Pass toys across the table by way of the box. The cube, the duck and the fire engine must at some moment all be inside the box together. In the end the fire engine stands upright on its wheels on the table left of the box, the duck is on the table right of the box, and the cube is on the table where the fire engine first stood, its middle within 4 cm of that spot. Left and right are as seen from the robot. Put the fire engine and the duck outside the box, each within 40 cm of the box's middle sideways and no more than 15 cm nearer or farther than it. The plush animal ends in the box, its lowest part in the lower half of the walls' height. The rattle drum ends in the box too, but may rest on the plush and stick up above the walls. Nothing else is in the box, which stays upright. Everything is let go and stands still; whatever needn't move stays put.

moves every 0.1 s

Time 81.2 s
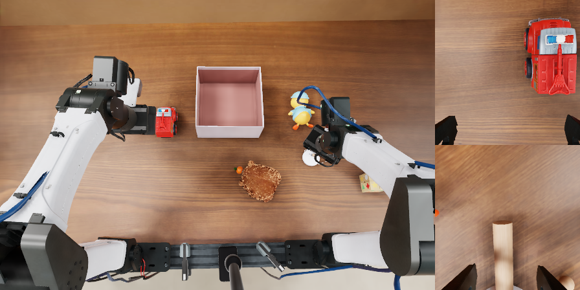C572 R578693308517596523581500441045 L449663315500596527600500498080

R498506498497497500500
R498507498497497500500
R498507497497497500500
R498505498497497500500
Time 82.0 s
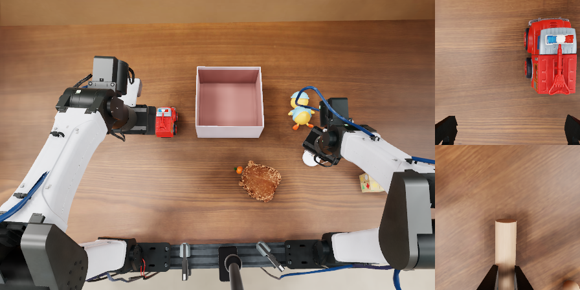C572 R577694308516596521582499443013 L449663315500596527600500498080

R500500501500500500488
R500500501500500500488
R501500501500500500488
R500484503
R499469506500498500490
R494447512503495500490
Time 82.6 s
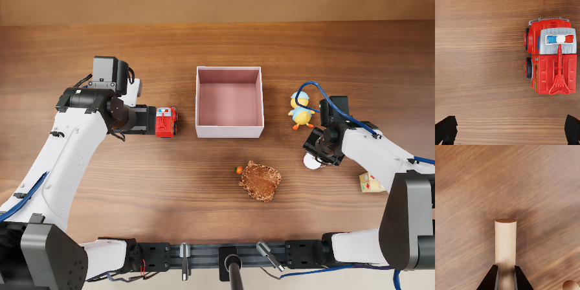C572 R577691305515598514583495444013 L449663315500596527600500498080

R490429521507493500490
R479425525509492500490
R469431526508491501490
R465447523506492501490
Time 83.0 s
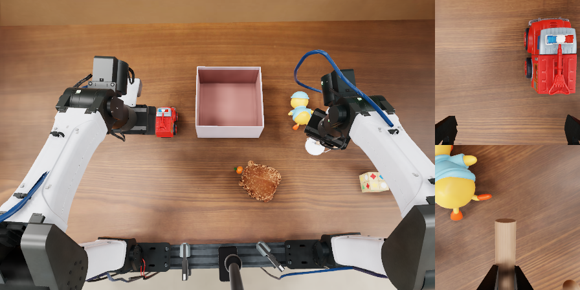C572 R572673311514597518587496451013 L449663315500596527600500498080

R466458521506494501490
R466471519504497501490
R465479518502498500490
R464485518502499500490
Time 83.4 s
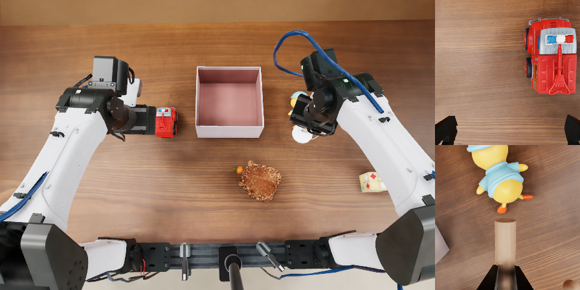C572 R558663317511597521592498461013 L449663315500596527600500498080

R464486519503499500490
R466488519503500499490
R466490520503500499490
R466492520503499499490
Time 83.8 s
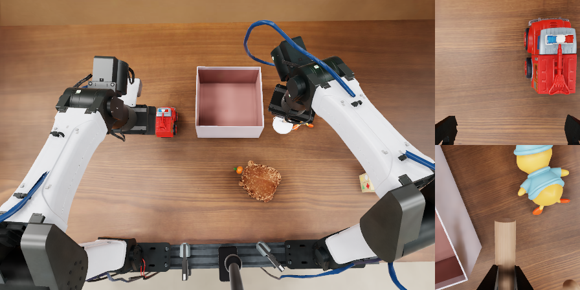C572 R545661323509597522594499466013 L449663315500596527600500498080

R466493520503499499490
R466493520503499499490
R465494520503499499490
R465494519503499499490
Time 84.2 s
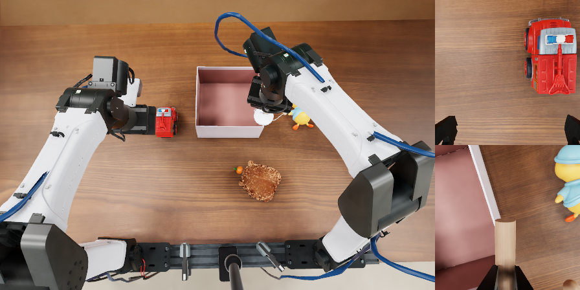C572 R533661329508597523596499471013 L449663315500596527600500498080

R468494518503499499490
R478494514
R485494511503501499490
R488494509
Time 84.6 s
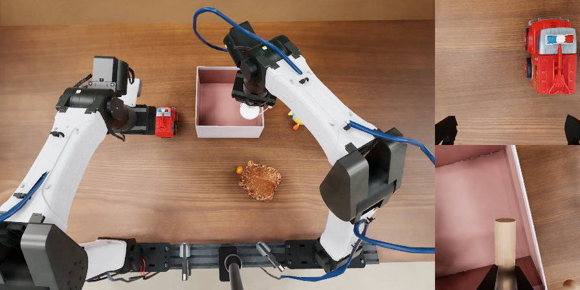C572 R525661333507597523597499474013 L449663315500596527600500498080

R488494509
R489495508502501499490
R490496507
R491496507
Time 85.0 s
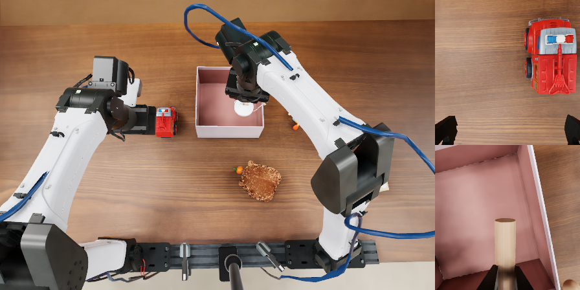C572 R521662335507597524597499475013 L449663315500596527600500498080

R493496505
R493495505502501499490
R493495505
R493495506
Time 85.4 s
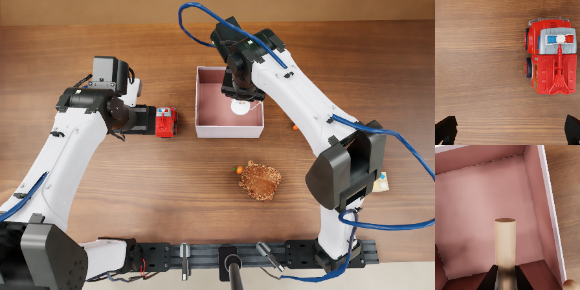C572 R519662336507597524597499476013 L449663315500596527600500498080

R493497505
R494498505502501499490
R496498504
R498497502
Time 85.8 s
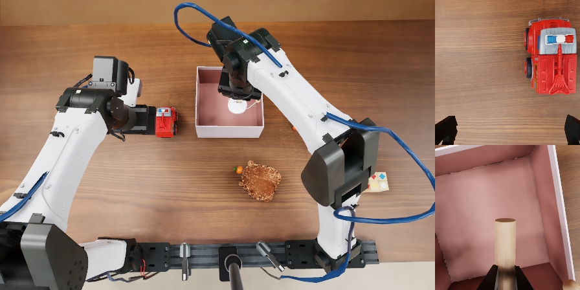C572 R517663337506597524597499477013 L449663315500596526600500498080

R499495502
R499495501
R499495502502501499490
R499495502
R499496502
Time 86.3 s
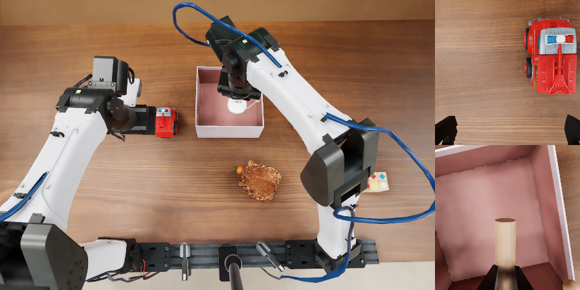C572 R517662337507597524597499477013 L449663315500596526600500498080

R500498501
hold
hold
hold
